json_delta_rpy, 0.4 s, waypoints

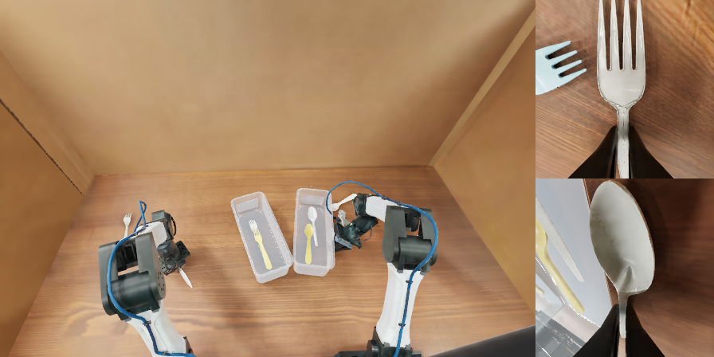R 352 -214 19, -14 53 -84, -20 -84 -50, 6. L 306 332 14, -1 -1 -100, 62 -79 1, 9. Camera -66 52 891, 66 -4 -75, -5 -100 1

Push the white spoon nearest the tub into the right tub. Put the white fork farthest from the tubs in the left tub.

{"right": {"position": {"x": 30.6, "y": -27.7, "z": 74.3}, "rotation": {"roll": -0.6, "pitch": -0.1, "yaw": 0.3}, "grip": 0.00}, "left": {"position": {"x": 9.3, "y": -20.9, "z": 90.1}, "rotation": {"roll": 0.5, "pitch": -0.2, "yaw": 0.5}, "grip": 0.00}}
